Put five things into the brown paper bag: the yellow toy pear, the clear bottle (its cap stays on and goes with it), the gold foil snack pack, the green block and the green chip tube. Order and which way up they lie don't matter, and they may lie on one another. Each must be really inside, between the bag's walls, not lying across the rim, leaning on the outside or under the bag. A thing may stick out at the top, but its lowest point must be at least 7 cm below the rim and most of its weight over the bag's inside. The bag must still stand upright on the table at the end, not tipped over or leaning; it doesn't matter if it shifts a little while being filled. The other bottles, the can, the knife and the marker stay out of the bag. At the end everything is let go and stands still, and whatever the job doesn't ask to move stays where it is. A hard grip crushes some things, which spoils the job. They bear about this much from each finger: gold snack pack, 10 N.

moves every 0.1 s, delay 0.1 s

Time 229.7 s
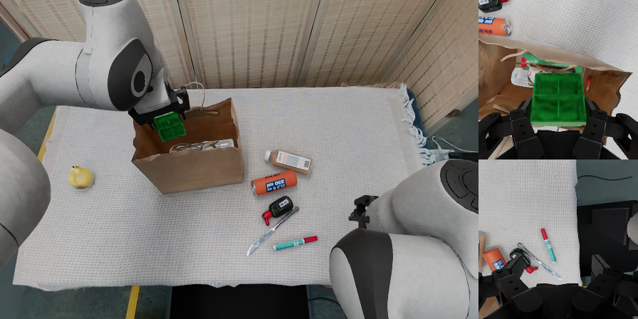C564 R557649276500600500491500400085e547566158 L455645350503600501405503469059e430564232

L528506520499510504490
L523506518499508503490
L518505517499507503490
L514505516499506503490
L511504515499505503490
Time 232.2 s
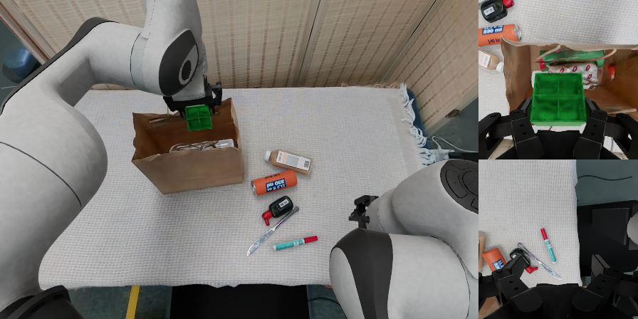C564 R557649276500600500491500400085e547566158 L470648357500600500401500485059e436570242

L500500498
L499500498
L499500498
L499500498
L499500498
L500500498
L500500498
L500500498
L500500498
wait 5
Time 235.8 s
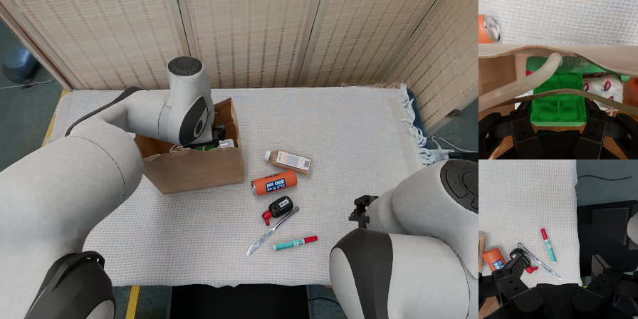C564 R557649276500600500491500400085e547566158 L469688354500600499401500486059e438576251

L500510509
L500508509
L500506509
L500506508
L500504506
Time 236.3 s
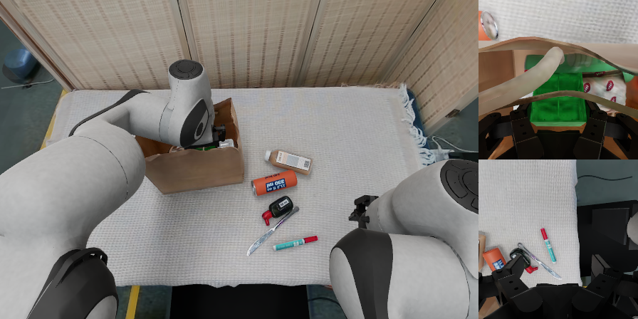C564 R557649276500600500491500400085e547566158 L469690355500600500401500486059e438577252

L500502505
L500500504
L500498503
L500498502
hold
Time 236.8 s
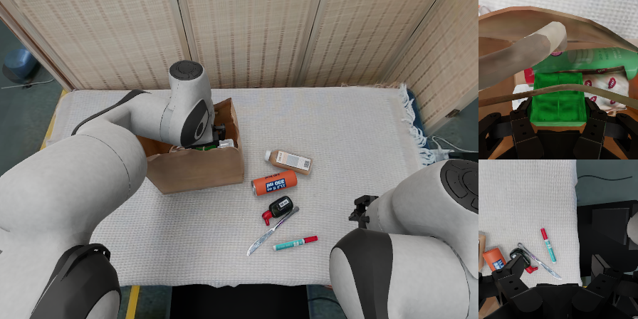C564 R557649276500600500491500400085e547566158 L469690357500600501401500485059e438578253

hold
L501500498
L501500497
L501500498
L501500498
L500500498
L500500498
L499500498
L499500498
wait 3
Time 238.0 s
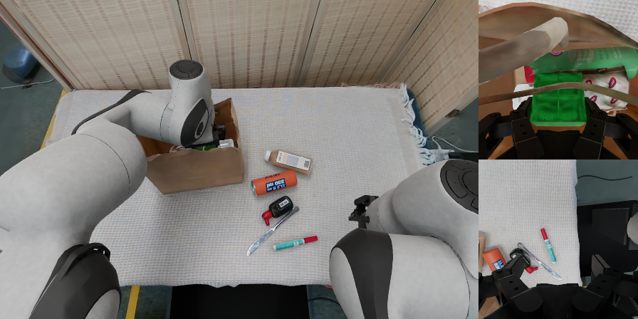C564 R557649276500600500491500400085e547566158 L469690357500600500401500485059e438578253

hold
L500499499500500500514
L500499500500500500513
L500499500500500500513
L500499500500500500507
L500485499
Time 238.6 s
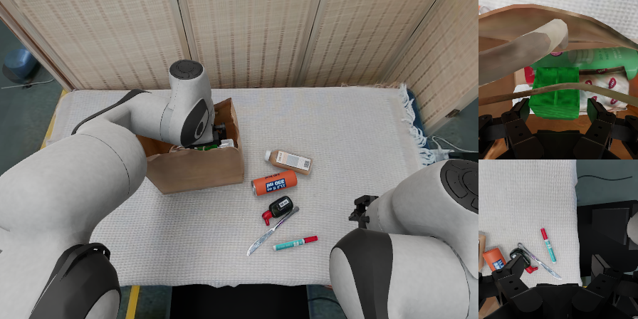C564 R557649276500600500491500400085e547566158 L469690357500600500401500485072e438577252

L499472499
L499450498
L499433497
L499421497
L500417496
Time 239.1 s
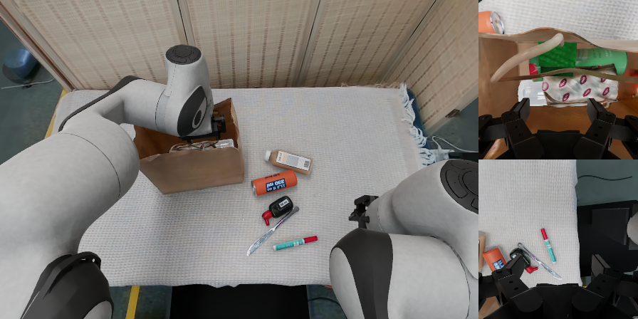C564 R557649276500600500491500400085e547566158 L469675357499600500401499485072e436574248

L490423495
L480431494
L467455493
L458476492
L453492491
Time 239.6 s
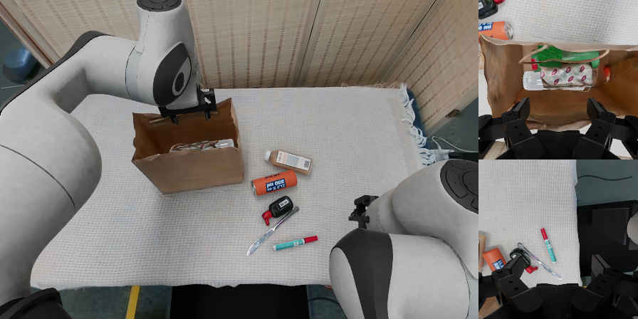C564 R557649276500600500491500400085e547566158 L461651356498600501401499484072e433569241

L466501491
L466503489
L466502487500502498500
L461500487500502498500
L469499488501502497500
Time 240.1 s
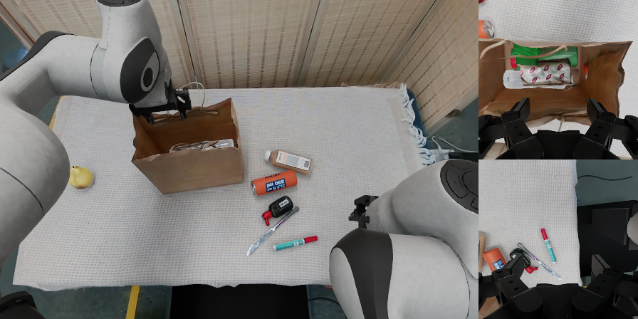C564 R557649276500600500491500400085e547566158 L446651355497600499401497484072e430567238

L467500489501501497500
L466501488501501497500
L461503489502501497500
L471502491502501496500
L469504491502501496500
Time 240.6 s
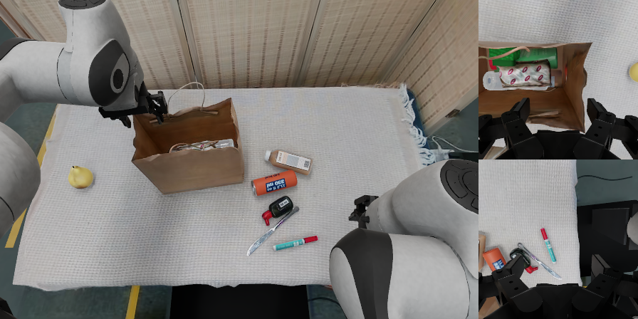C564 R557649276500600500491500400085e547566158 L431651352497600497401496484072e427566236

L467506492503500496500
L462508492503500497500
L471507493503500497500
L470509493503500497500
L469510493504499497500
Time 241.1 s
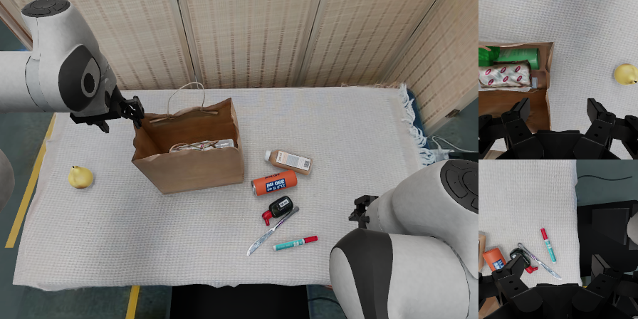C564 R557649276500600500491500400085e547566158 L417654350497600497402496482072e424565234

L464513493504499496500
L472510494504499496500
L471512494504498496500
L470515494504498497500
L466518494504498497500
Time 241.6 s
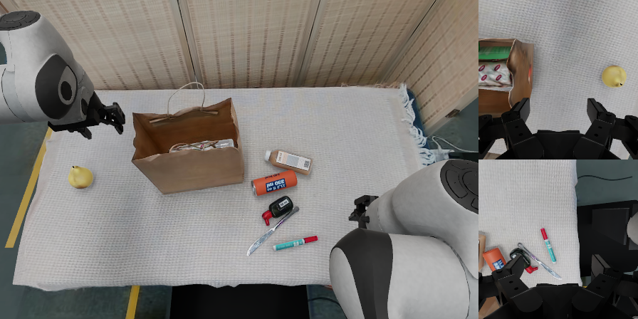C564 R557649276500600500491500400085e547566158 L404658348498600497402497479072e421565234

L474515495503498497500
L472518496503498497500
L471521498503497498500
L466526499504496498500
L474522501504497498500
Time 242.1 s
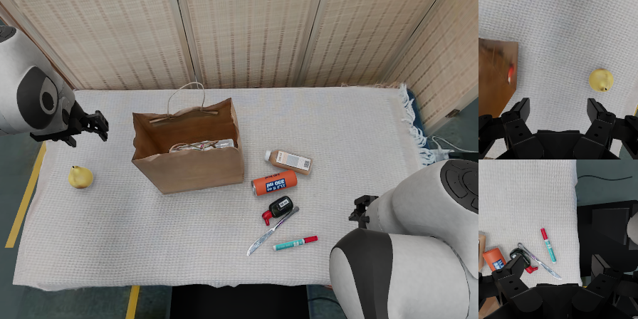C564 R557649276500600500491500400085e547566158 L392663345498600497403497474072e419565234

L472524501503497497500
L470525501503497497500
L465528501504496498500
L472523502504497498500
L471524501504497498500
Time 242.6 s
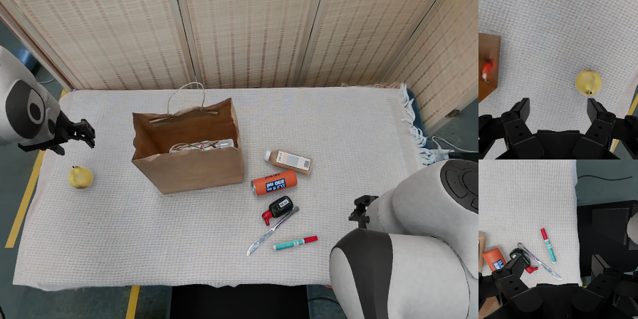C564 R557649276500600500491500400085e547566158 L379671343498600497405497469072e416567237

L469524501503496498500
L465527500504495498500
L472522502503497499500
L472526502504497499500
L473528503504497499500
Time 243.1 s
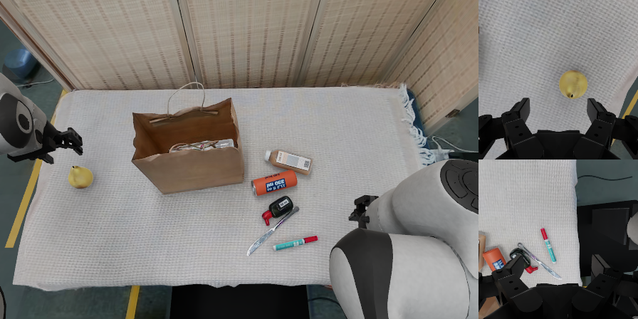C564 R557649276500600500491500400085e547566158 L368679341499600497407498464072e412570241

L473530504504497499500
L476528504503498499500
L482527505503499499500
L488524507503499499500
L492521509504500499500
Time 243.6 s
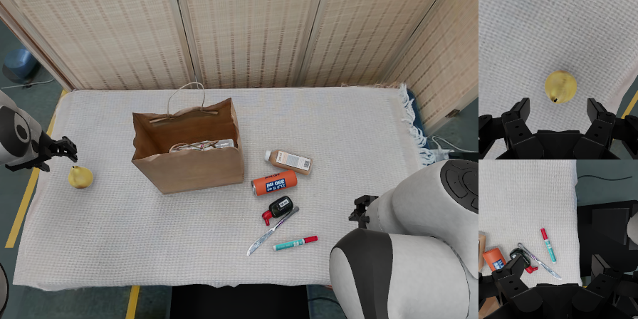C564 R557649276500600500491500400085e547566158 L361688339500600496408498461072e409573245

L494519509504500500500
L494516508504500500500
L495514508504500500500
L495513507504500499500
L495512506504500499500
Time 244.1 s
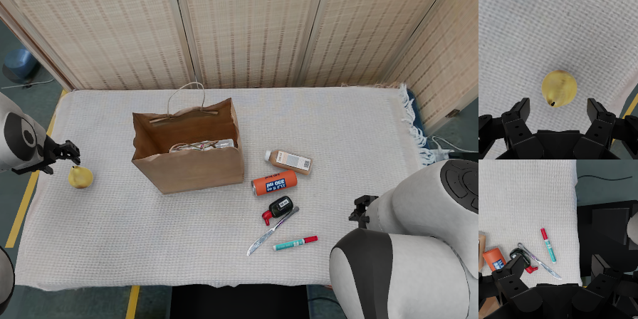C564 R557649276500600500491500400085e547566158 L360693340500600497408498460072e408575248

L494512506503500500500
L495510506503500500500
L496507506503500500500
L496505507504500500500
L496503507504500500500
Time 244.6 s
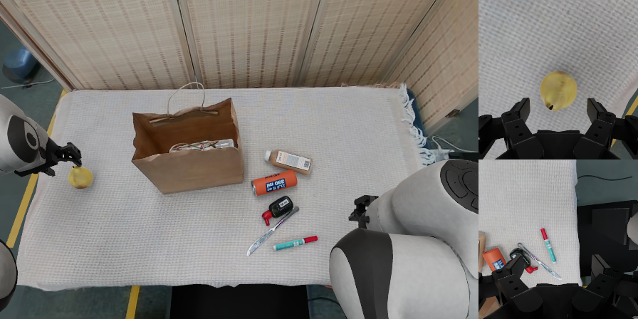C564 R557649276500600500491500400085e547566158 L360696339500600497408498460072e408576249

L496503507504500500500
L497503506504500500500
L497503505
L497503502
L499502500
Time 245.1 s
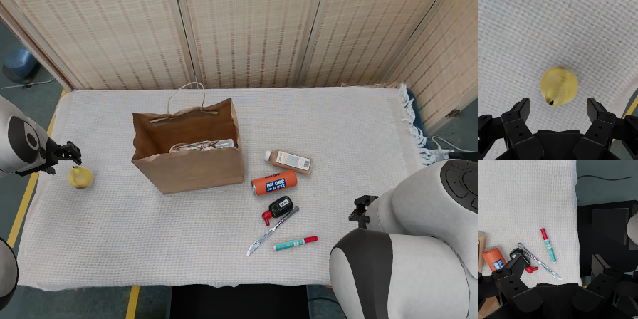C564 R557649276500600500491500400085e547566158 L359696341500600500408500460072e408576249

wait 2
L502499499
L502499499
L502499499
L502499499
L501499499
hold
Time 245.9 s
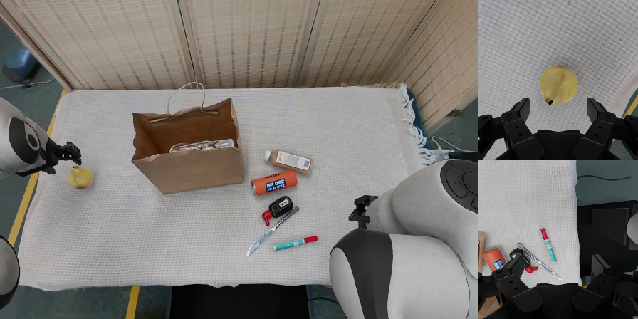C564 R557649276500600500491500400085e547566158 L359697341500600500408500460072e408576250

hold
hold
hold
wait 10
L500510501499500500513
L500520501500500500513
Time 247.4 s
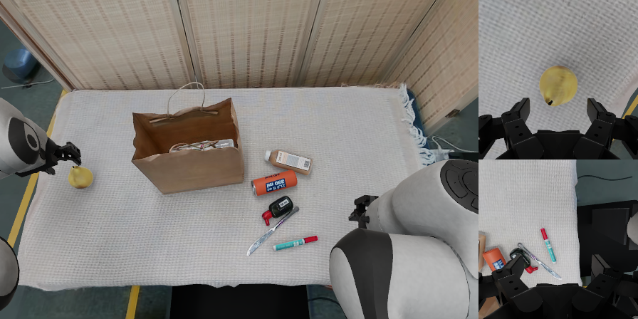C564 R557649276500600500491500400085e547566158 L359697341500600500408500460075e408576250

L500532502500500500510
L499540504
L499536505
L498534506
L498529507
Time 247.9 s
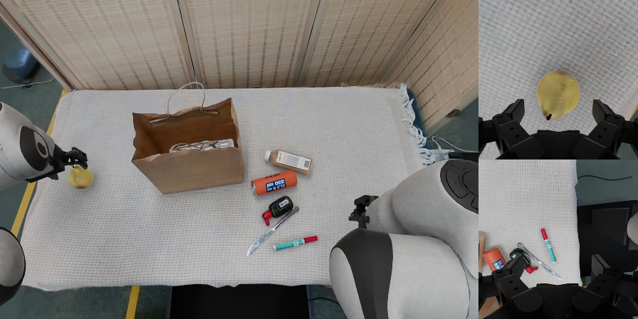C564 R557649276500600500491500400085e547566158 L360706340499600500409499459085e407579252

L498525507
L498523507
L497518507
L497517506
L497516506
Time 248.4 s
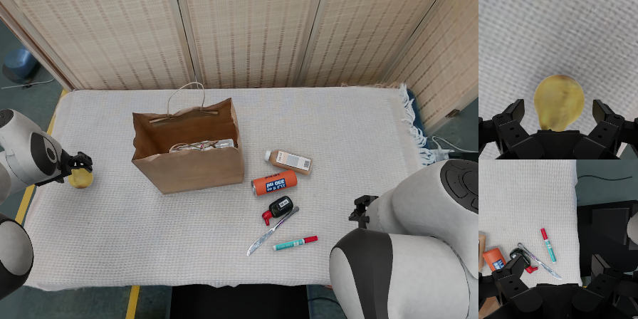C564 R557649276500600500491500400085e547566158 L360712340499600500409499459085e407581255

L498516505
L498517505
L498517504
L498514504
L498511504
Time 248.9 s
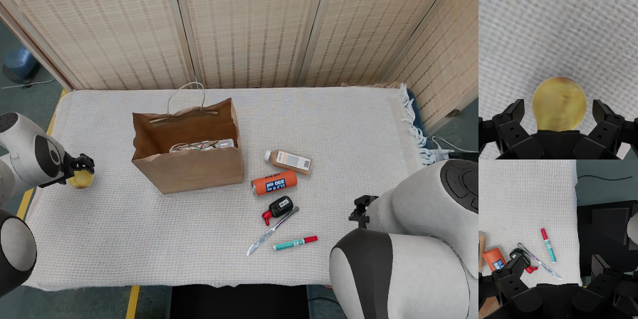C564 R557649276500600500491500400085e547566158 L360715340499600500409499459085e406583256

L498509505
L498508505
L497507505
L497505504
L497503504
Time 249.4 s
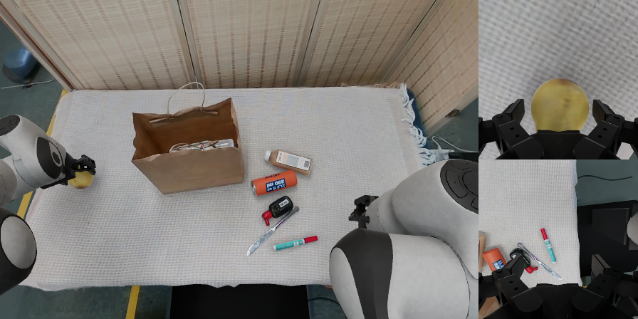C564 R557649276500600500491500400085e547566158 L360717340500600500408500460085e405584257

L498501504
L500499503
hold
hold
L501499498
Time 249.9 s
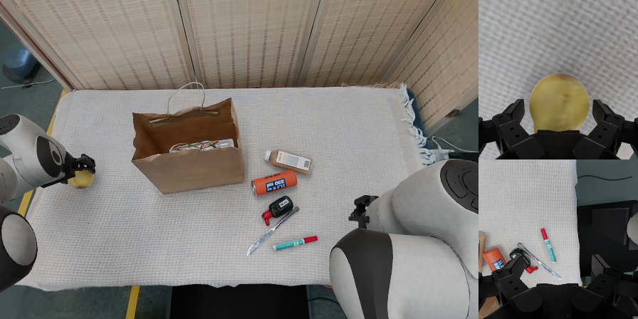C564 R557649276500600500491500400085e547566158 L359717341500600501408500460085e405585258

L501499498
L501499498
L501499498
L501500498
L501500498
L501499498
L501500498
L501499498
L501499498
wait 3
L500499499500500500460
L500499499500500500460
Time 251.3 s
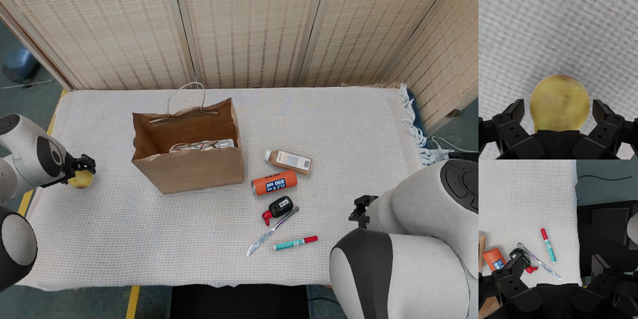C564 R557649276500600500491500400085e547566158 L359717341500600500408500460081e405585258

L500499499500500500460
L500498499500500500460
L500499499500500500460
L500499499499500500460
L501485498499500500460
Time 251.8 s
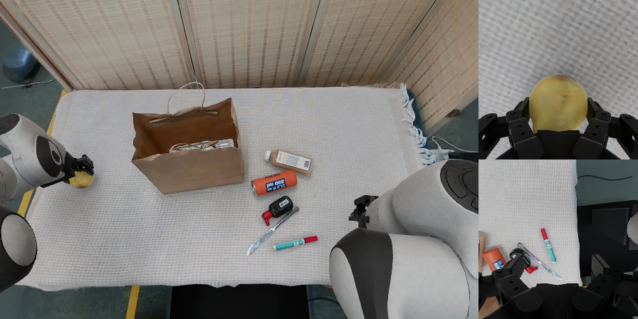C564 R557649276500600500491500400085e547566158 L359717341500600500408500460064e405584257

L501471498
L508449499
L514432500
L528425502
L540425502
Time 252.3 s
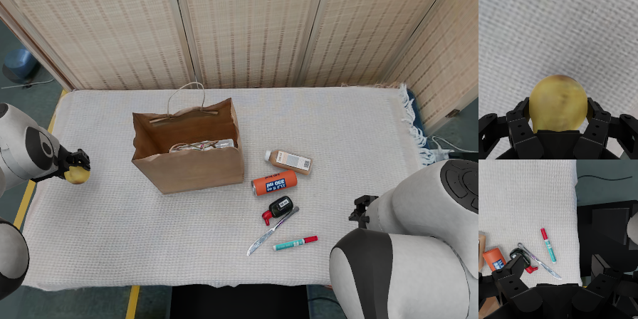C564 R557649276500600500491500400085e547566158 L363702342502600500408501460064e408578252

L548431501
L552436500
L551439500
L550440500
L549440501
